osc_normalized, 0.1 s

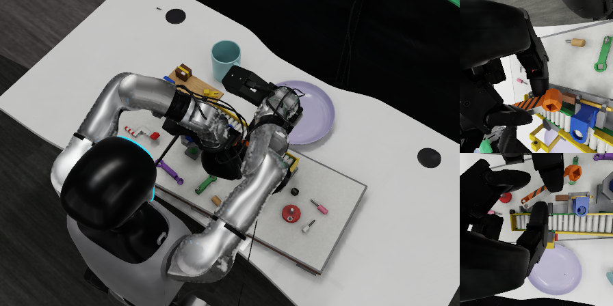R 342 -29 229, -62 29 -73, 78 33 -53, 26, tips -9 68 131, -8 104 129, -48 45 62. L 323 -4 194, 86 -9 -50, 51 8 86, 22, tips 6 -74 130, 7 -100 129, -40 -46 63. Camera -286 -384 1383, 42 27 -86, 55 -84 0

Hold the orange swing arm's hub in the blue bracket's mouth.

[0.000, 0.000, 0.000, 0.000, 0.000, 0.000, 0.54, 0.000, 0.000, 0.000, 0.000, 0.000, 0.000, 0.000, 0.000, 0.000, 0.000, 0.000, 0.000, 0.000, 0.000, 0.000, 1.00, 0.000, 0.000, 0.000, 0.000, 0.000, 0.000, 0.000, 0.000, 0.000]
